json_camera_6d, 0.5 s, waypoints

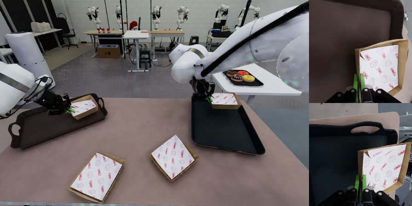R 310 -18 770, 63 70 35, 76 -45 -46, 8. L -435 44 728, 45 50 74, 66 -74 9, 7. Camera 493, 0 -82 -57
{"right": {"position": [0.310, -0.018, 0.770], "rotation": [0.165, -0.557, 0.814, 0.760, -0.455, -0.465], "gripper": 0.008}, "left": {"position": [-0.435, 0.044, 0.728], "rotation": [-0.599, -0.453, 0.661, 0.665, -0.741, 0.095], "gripper": 0.007}}

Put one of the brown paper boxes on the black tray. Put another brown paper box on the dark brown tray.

{"right": {"position": [0.313, 0.004, 0.789], "rotation": [0.157, -0.558, 0.815, 0.763, -0.456, -0.459], "gripper": 0.008}, "left": {"position": [-0.434, 0.052, 0.735], "rotation": [-0.600, -0.454, 0.659, 0.663, -0.743, 0.092], "gripper": 0.007}}
